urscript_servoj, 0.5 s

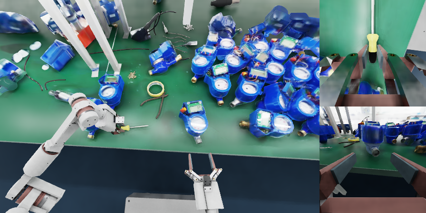R joints 92 -85 -129 -115 -44 51 46, 508 -110 53, 97 7 -22, 8 -100 0, 76. L joints -132 -78 134 -92 -43 109 33, 621 244 23, 2 -10 -99, -99 -12 0, 20. Torso joints 422. Base. Camera 443 22 705, 39 6 -92, 3 -100 -5
servoj([1.6113, -1.4825, -2.2592, -1.9993, -0.7597, 0.8941, 0.7956]) # right
rq_move(6) # right
servoj([-2.3057, -1.3562, 2.3347, -1.6116, -0.7448, 1.8970, 0.5843]) # left
rq_move(191) # left
set_torso([0.422])
set_base([0.000, 0.000, 0.0000])

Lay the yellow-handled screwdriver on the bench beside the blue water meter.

rq_move(0) # right
servoj([-2.3521, -1.3612, 2.3172, -1.6294, -0.7802, 1.9582, 0.5652]) # left
rq_move(255) # left
set_base([0.000, 0.000, 0.0002])
